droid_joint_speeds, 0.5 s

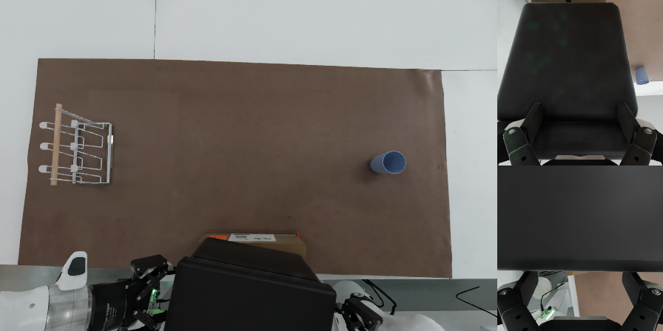R joints 33 -70 4 -148 22 100 -43, 154 -176 378, 6 48 -87, 99 -16 -1, 88. L joints -12 -57 -9 -145 -52 93 -93, 212 130 373, -12 -69 -71, 99 -17 1, 88. Camera 434 -13 878, 9 0 -100, 2 -100 0

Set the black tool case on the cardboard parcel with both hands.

[-0.01, -0.03, 0.01, -0.09, -0.02, -0.01, -0.02, 0.00, 0.01, 0.00, -0.02, -0.08, 0.03, 0.02, 0.06, 0.01]
